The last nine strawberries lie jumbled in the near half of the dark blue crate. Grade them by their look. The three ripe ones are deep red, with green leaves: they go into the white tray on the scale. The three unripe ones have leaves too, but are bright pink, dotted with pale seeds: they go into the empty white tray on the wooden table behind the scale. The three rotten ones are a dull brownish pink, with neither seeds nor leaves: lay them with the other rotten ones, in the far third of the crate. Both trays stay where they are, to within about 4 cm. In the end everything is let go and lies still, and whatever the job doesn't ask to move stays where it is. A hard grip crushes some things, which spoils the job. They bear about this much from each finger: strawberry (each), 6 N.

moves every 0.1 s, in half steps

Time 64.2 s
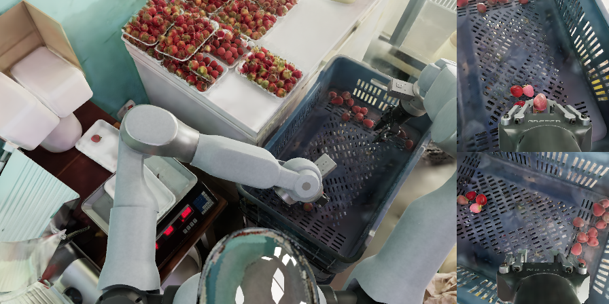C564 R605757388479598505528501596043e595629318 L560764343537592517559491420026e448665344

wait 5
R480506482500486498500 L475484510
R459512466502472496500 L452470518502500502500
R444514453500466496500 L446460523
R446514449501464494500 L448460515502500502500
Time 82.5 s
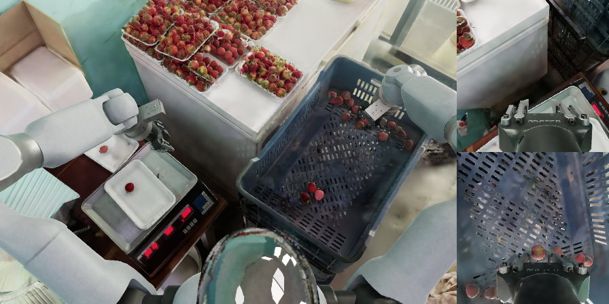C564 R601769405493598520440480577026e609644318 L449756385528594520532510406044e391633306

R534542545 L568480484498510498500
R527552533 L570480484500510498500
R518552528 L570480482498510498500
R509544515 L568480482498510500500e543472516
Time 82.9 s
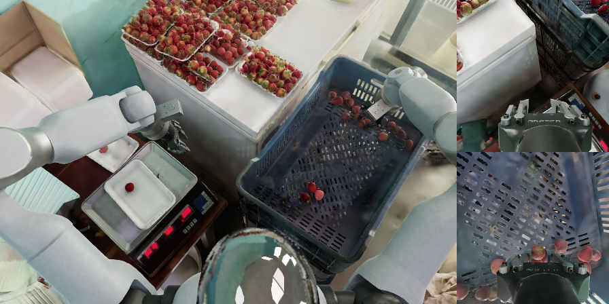C564 R605779411493598520440480578026e608652323 L463752382530594517526509404044e396630309

R503534506 L570480484498510500500e547470514
R500516504500500498519 L568480484500510500500
R500504504500500498519e506512499 L566480484500508498500
R500498504500500500514e508508497 L568480482498510498500
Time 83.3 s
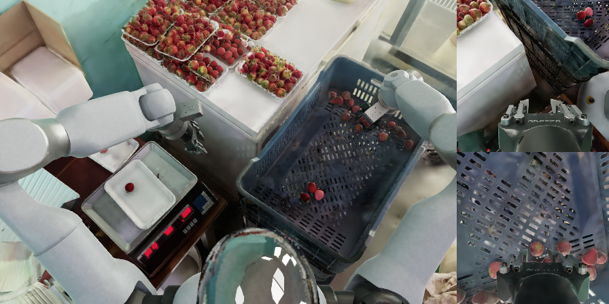C564 R605782411493598520440480578042e608655325 L476748379532594514520508402044e404626312

L568480484498510498500e547476512
L570480486498510498500e553474511
L565478490500510500500
R502476500 L567476488500508500500
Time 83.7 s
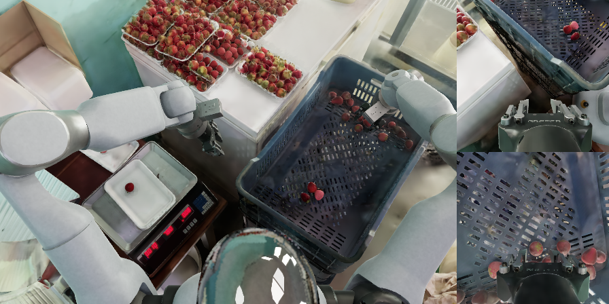C564 R605782412493598520440480578043e609656324 L488744375534594511514506401044e412622314

R500452498 L567476488500508498500
R494450495500508502500 L567478488500510498500
R491464489496518504500 L567478488498510498500e551482509
R488478481491524507500 L570482486498510498500e555484509
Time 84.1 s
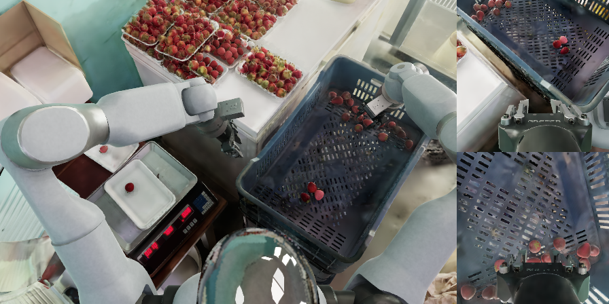C564 R605775410493598518446481582043e610651322 L502740372535593507507504400044e420620316

R485476483493526507500e515496485 L567480490500508500500
R484478480493528507500e518496483 L569486488500510498500
R478478480491530509500 L572492486498512498500
R480478480491530509500 L570502484498510498500
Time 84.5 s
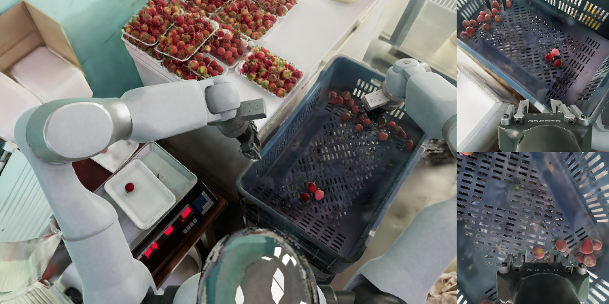C564 R601770405491599513468485594043e612650319 L517738368536593503499504400044e430619319

R484478480493528509500 L573504486498510498500
R484478478491528509500 L570516486498510498500e533528533
R482478478491528507500 L567524488498508498500e529536537
R482478482493528507500 L561536489498508498500
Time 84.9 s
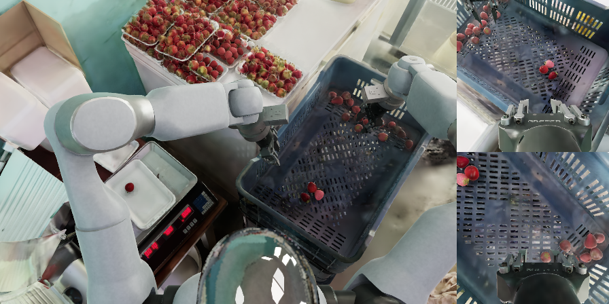C564 R598766401488599510490489599043e614648317 L530742365537593499493502400044e438624325

R482478478491530509500 L557542489500510498500
R482480478491530509500 L551550492500508498500
R482478480491528507500 L549552490498508498500e524556542
R482480478491528507500 L547554492498508498500e518564544
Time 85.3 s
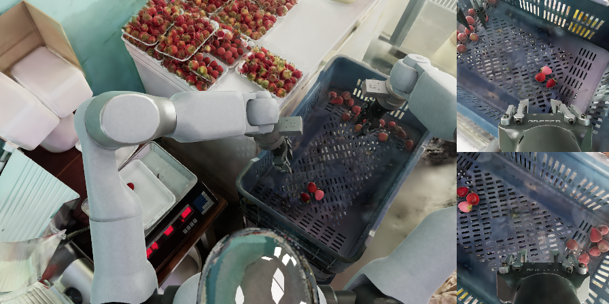C564 R594762396484598506512496599043e615646314 L540752363538592496486502401044e444632331

R484480480493526507500e518500480 L547554492498508498500
R489488487495514506500e515504485 L530532497
R489490493497510506500 L524528498500504498500e506540521
R491490493498512504500 L524532502e502550524
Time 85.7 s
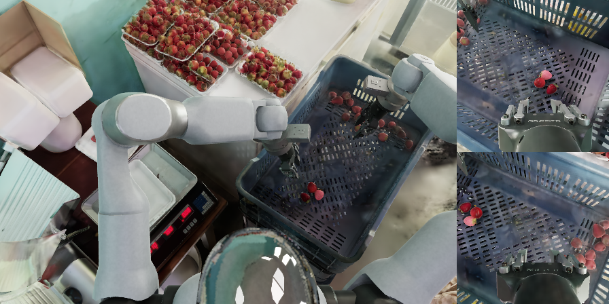C564 R592760394481598505524500597043e617646312 L546760362538592494482502402044e448640336

R493490491496512504500 L525538494496502498500
R494492495498508502500 L518520500
R498496500 L514516501500502498500
L512518501e499530512
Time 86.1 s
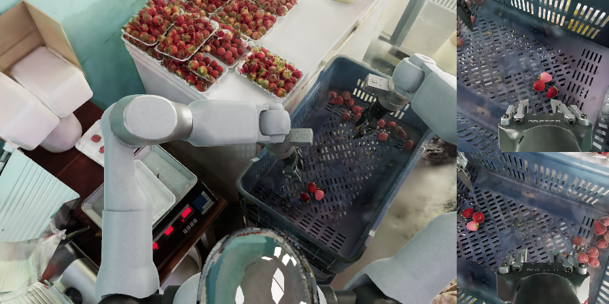C564 R591759393480598504528502596043e618646311 L548764361539592493481501402044e449645339

L510522499500502500500e497536514
L512516499
L510510503
L508508501500502500500
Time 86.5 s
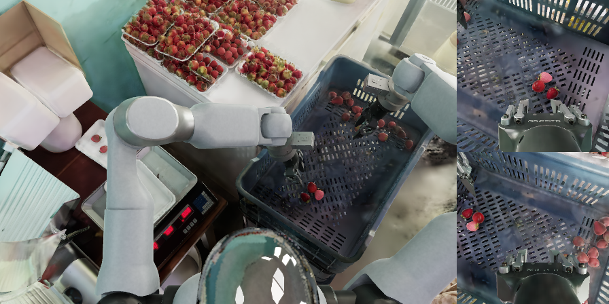C564 R591759393480598505528501596043e618646311 L550768361539592492480500402044e449650341

L508510501
L508512501e495524508
L506512501e493526509
L508506499
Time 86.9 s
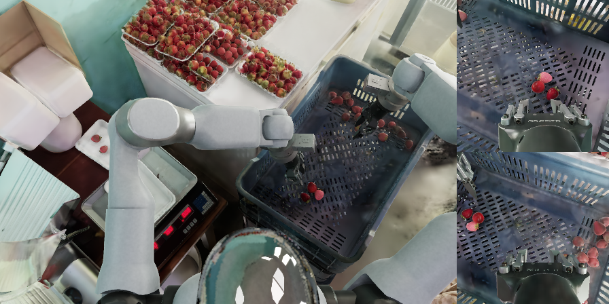C564 R591759393480598505529501596043e618646311 L550770360538592492479500402044e449653342

L506502503
L504500504
hold
hold
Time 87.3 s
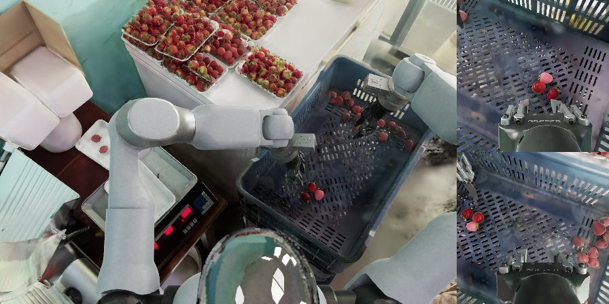C564 R591759393480598505529501596043e618646311 L551770361539592492479500402044e449654342

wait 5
L519516494498502498500
L537532489
L529526491
L520522498
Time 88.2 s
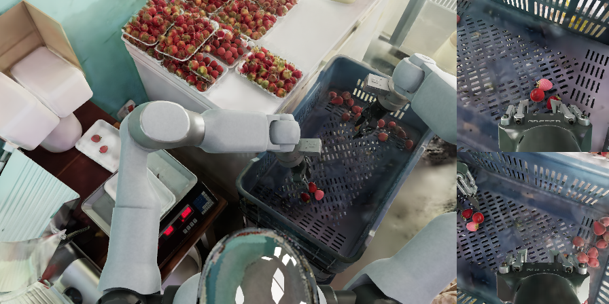C564 R591759393480598505529501596043e618646311 L556775359539592491478500402044e453659343

L518526502e507536509
L514524495e503536508
L512520497
L512518503
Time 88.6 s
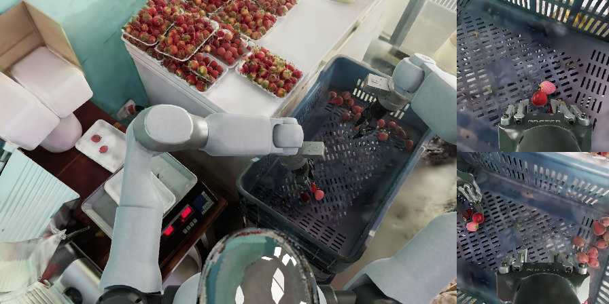C564 R591759393480598505529501596043e618646311 L559780359539592491478500402044e454665344

L508520499
L508514499
L504508500
L504506498500500500495
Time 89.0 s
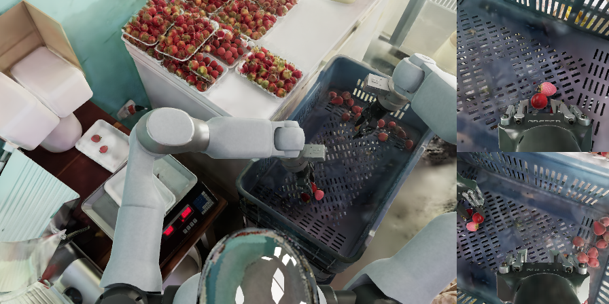C564 R591759393480598505529501596043e618646311 L560782358539592491478500402043e455670345

L504508500500500500495
L506510499500500500495
L504510498500500500495
L504508498500500498495
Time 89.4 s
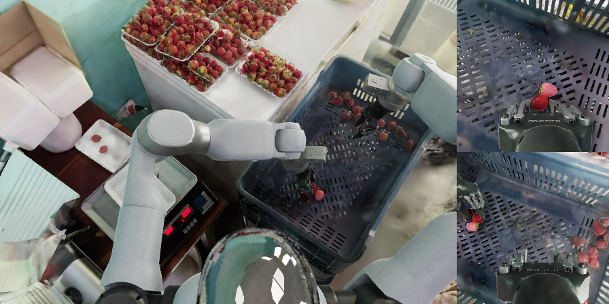C564 R591759393480598505529501596043e618646311 L561784358539592491478500402037e455672345

L502506500
hold
hold
hold
L500500502500500500505
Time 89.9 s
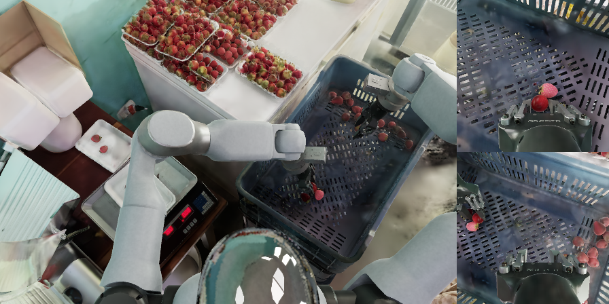C564 R591759393480598505529501596043e618646311 L561785358540591491478500402035e455673345

L500500502500500500505
L500500500500500500496
L500500500500500500494
L500500500500500500495
